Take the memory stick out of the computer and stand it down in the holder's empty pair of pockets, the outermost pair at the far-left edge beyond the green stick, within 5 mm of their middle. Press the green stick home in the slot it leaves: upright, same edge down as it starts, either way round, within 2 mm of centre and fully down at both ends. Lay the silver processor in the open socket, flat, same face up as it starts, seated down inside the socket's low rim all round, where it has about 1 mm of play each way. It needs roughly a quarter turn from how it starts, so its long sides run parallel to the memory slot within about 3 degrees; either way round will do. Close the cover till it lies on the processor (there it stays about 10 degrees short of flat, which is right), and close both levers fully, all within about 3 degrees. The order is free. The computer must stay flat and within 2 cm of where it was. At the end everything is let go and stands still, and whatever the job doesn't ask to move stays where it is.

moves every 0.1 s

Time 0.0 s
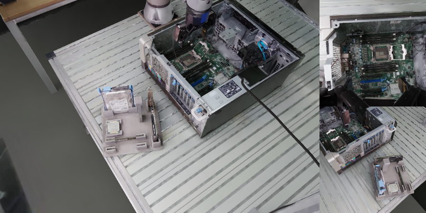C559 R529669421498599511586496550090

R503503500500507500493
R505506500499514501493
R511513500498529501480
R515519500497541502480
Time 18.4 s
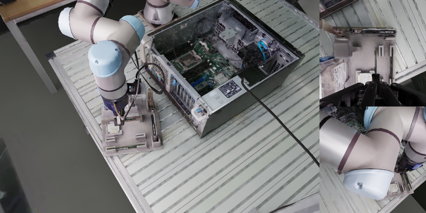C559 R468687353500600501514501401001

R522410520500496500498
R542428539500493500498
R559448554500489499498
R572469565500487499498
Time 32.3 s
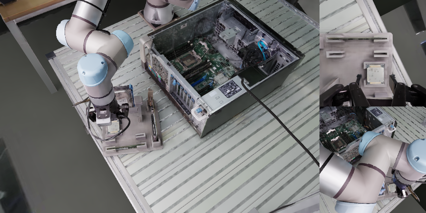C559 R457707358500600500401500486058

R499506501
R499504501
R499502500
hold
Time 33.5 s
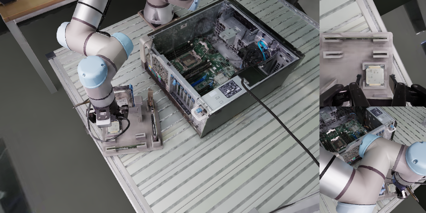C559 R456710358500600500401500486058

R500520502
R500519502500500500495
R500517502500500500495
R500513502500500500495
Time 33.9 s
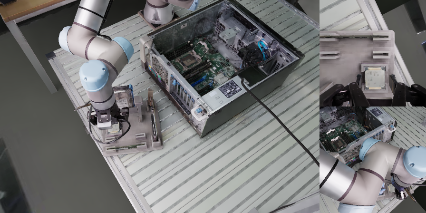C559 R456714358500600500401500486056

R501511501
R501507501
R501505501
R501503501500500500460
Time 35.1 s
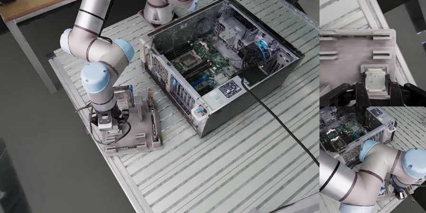C559 R456716358500600500401500487040

hold
R500488501
R500476501
R500451501
R499428499
R499408499
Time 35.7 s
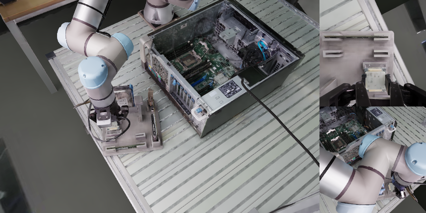C559 R456707359501600501401501487040

R499395499
R506389506499495500490
R512387513499490500490
R532408532499475500490
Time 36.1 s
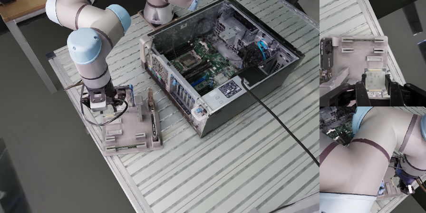C559 R457683360501600501401501483040

R549430549499462500490
R565455564499451500490
R575475575500444500490
R580487580500440500490
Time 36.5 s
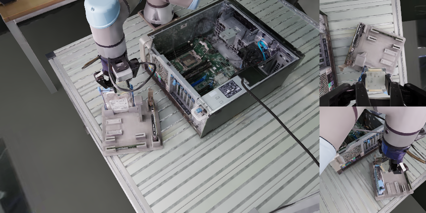C559 R471670373501600500414501449040

R582493582500439501490
R582496583499438501490
R583498584499437501490
R583498584499437500490
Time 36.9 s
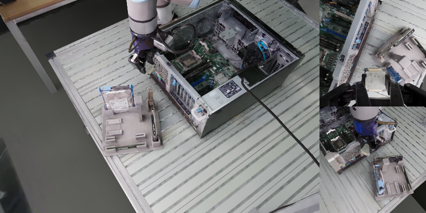C559 R491669393500600500451500413040

R583499584500437500490
R582499584500437500490
R583499584500437500490
R582503584500437500490
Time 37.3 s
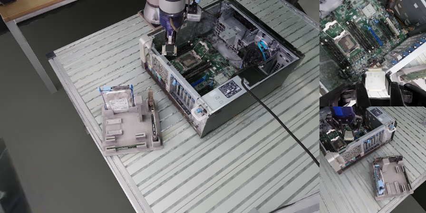C559 R511668413500600500501500400040

R581507584500437500490
R567531574500447500490
R553554564500456500490
R532575547499471500490
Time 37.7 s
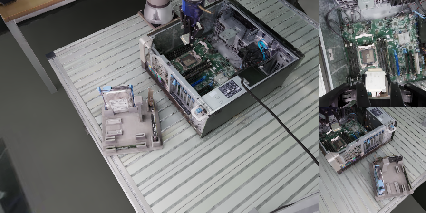C559 R528675432500600501545500411040

R517589533499482500490
R507587521499490500490
R502581512500495500490
R501566507
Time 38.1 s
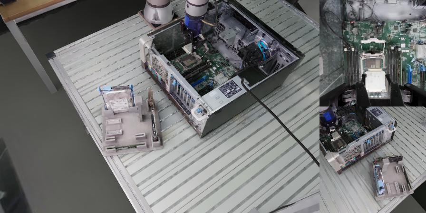C559 R531695437500600500555500417040

R500553504
R500539503
R500529502
R500520501
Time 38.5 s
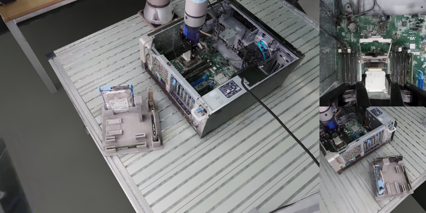C559 R531706438500600500556500417040

R500514500
R500509500
R500505500
R500503500
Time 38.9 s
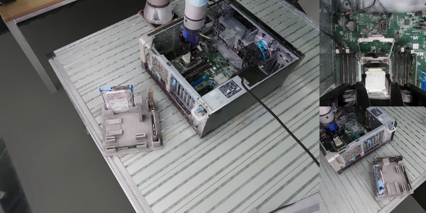C559 R531709438500600500556500417040

hold
hold
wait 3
R501503500
R501507500
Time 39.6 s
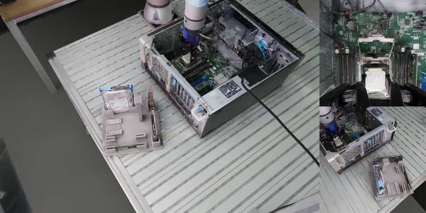C559 R531710438500600500556500417040

R501509501
R501510501
R501508501
R501507500
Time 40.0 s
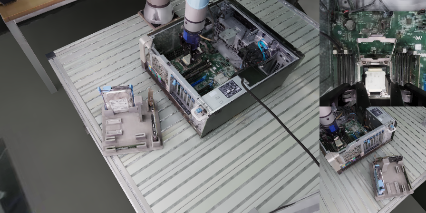C559 R531712438500600500556500417040

R500505500
R500503500
hold
hold
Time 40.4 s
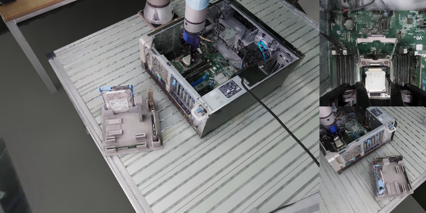C559 R531713438500600500556500417040

hold
hold
R500500500500501500514
R500500500500501500507
R500500500500501500507
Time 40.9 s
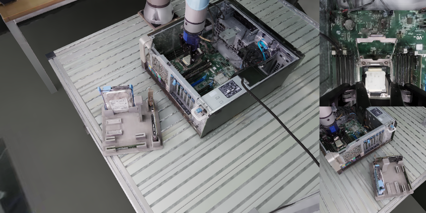C559 R531713438500600500555500417040

R500500500500500500507
R500500500500500500506
hold
hold
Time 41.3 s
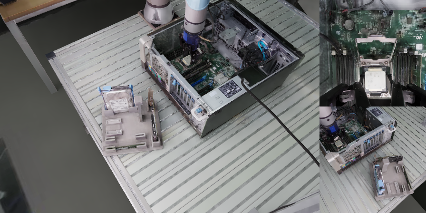C559 R531713439500600500555500417047

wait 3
R500491500
R500482500
R500473500
R500467498
R500469499
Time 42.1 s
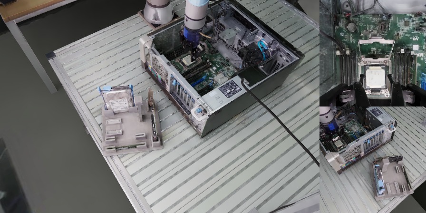C559 R531708439500600501555500417047

R500472499
R500480499
R500486499
R500492499
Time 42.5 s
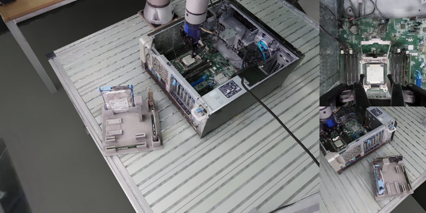C559 R531703439500600501555500417047

R500495499
R500497499
R500498499
R500498499
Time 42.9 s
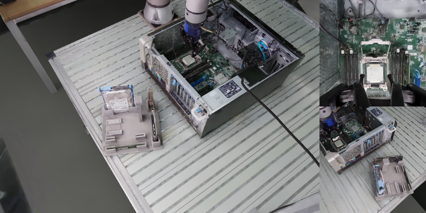C559 R531702439500600501555500417047

R500499499
hold
hold
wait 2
R510492507500500500477
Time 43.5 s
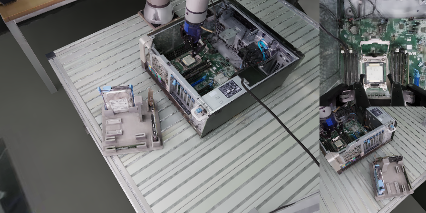C559 R531702439500600500555500417047

R520484514500499500477
R537479526500499500460
R551477535500499500460
R560481541500500500464
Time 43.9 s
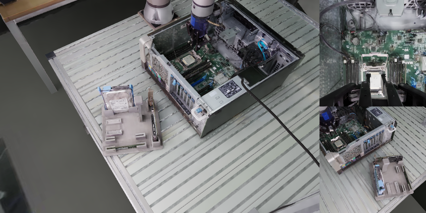C559 R539697444500600500556500417018

R565487545500500500476
R555496538500500500486
R544505531500500500492
R527517520
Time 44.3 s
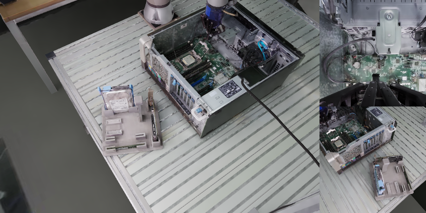C559 R552696453500600500556500417000

R514528510
R501528503
R493524497
R484512491
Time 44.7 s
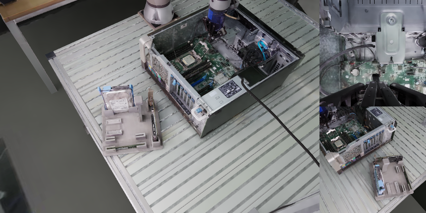C559 R554701454500600500556500417000

R477501487
R470490482
R466481480
R463480477
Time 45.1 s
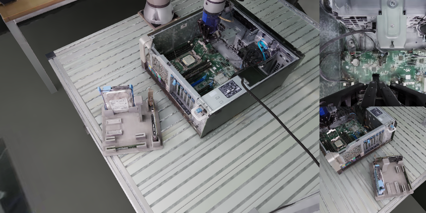C559 R547700450500600500556500417000

R462482475
R461491475
R460500474
R462510475
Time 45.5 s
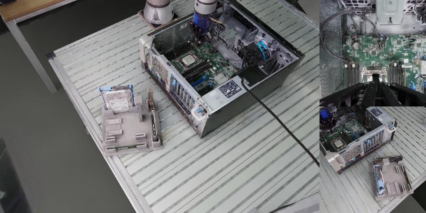C559 R538697443500600500556500417000

R463518476
R469525480
R473530484
R480531489
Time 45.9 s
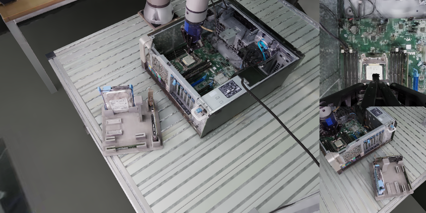C559 R531701438500600500556500417000

R486531492
R491525496
R495520499
R498513500
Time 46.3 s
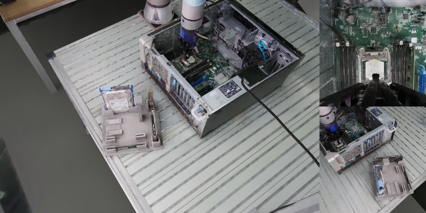C559 R528708436500600500556500417000

R499508501
R500505501
R500503502
R500502502
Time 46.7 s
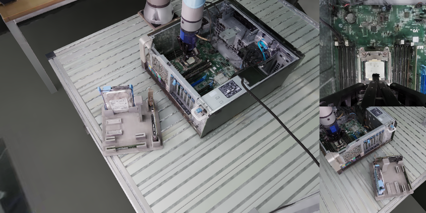C559 R528709436500600500556500417000

R500502502
R500502502
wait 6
R499490499499508502500
R497480498497516504500
R485469491494537509500
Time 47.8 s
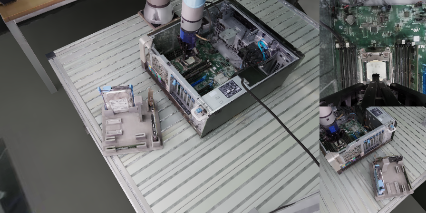C559 R527708437499600500551500414000

R472460482490556514500
R459465476486572517500
R449472472483582519500
R449482482480587518500
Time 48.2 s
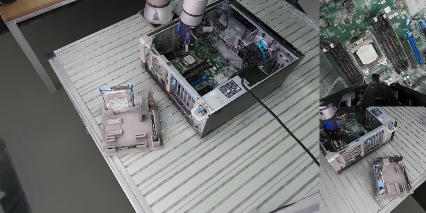C559 R519701432484599495500495400000

R451489493478590516500
R459495507478583511500
R467498519479577507500
R483500525486557502500
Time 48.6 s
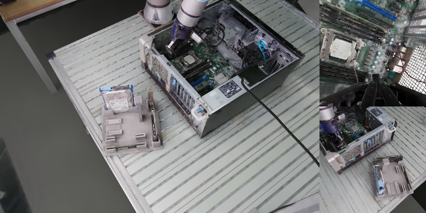C559 R509699432471595495439477424000

R498499526492538497500
R515498525500522492500
R528496524505512489500
R535499524508507486500
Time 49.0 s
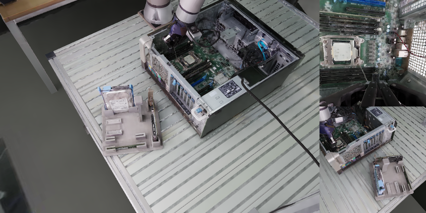C559 R511700439475597500421479442000

R538501523509505484500
R538508522510504484500
R536514521509503485500
R531520518507502489500
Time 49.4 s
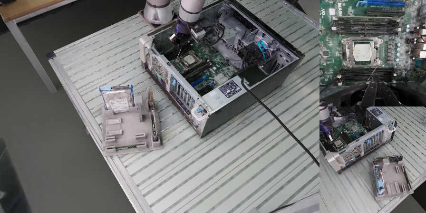C559 R520701444487599508418494443000

R526526515505502493500
R520528512503501496500
R514528508
R508523505
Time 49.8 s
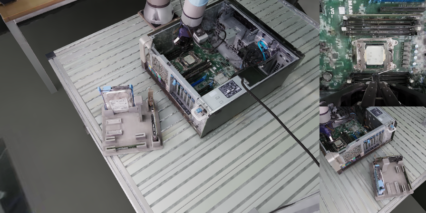C559 R525708448492599512417500444000

R504518502
R502512501
R501507500
R501504500
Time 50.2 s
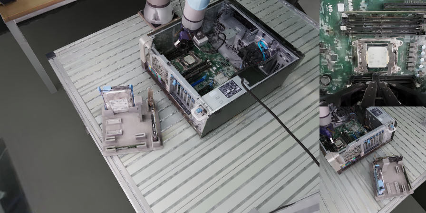C559 R525711448492599512417500444000

hold
hold
hold
hold
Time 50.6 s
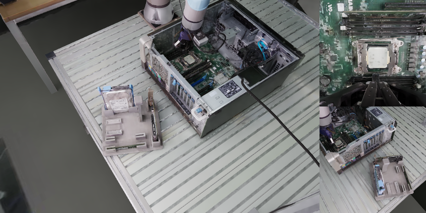C559 R526712448492599512417500444000

hold
R500488499
R500477499
R500458496497500498532
R501442492495500497532
R501437489493500495540
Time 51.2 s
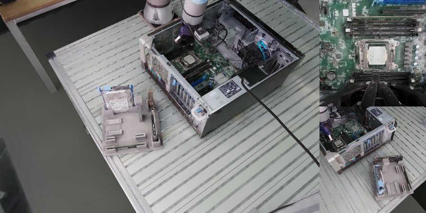C559 R526704448493599510417500444006

R501436488491500494540
R501445489492500495540
R501453490492500495540
R500464492494500496540
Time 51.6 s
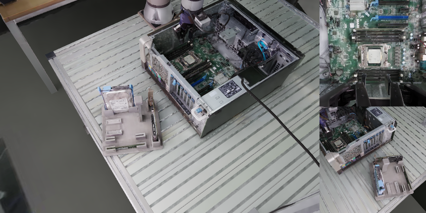C559 R526690445498600504417500444044

R500471493495500497540
R500480495496500498540
R500487497498500499529
R499492498499500499516
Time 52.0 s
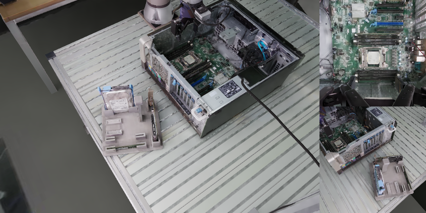C559 R526685444500600501417500444082

R499496498499500500511
R499497499
R499498499
R499498499
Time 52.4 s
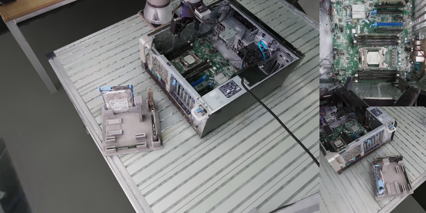C559 R526684444500600500417500444090

hold
hold
hold
hold
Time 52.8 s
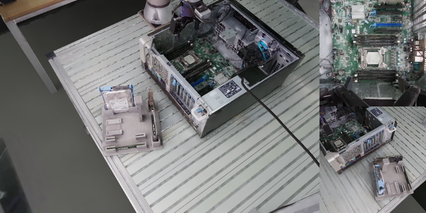C559 R526684443500600500417500444090

hold
hold
hold
hold
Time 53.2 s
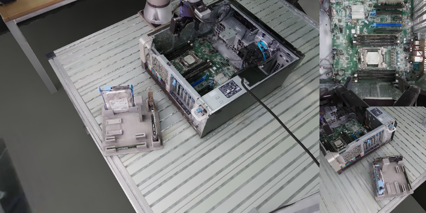C559 R526684443500600500417500444090

hold
hold
hold
hold
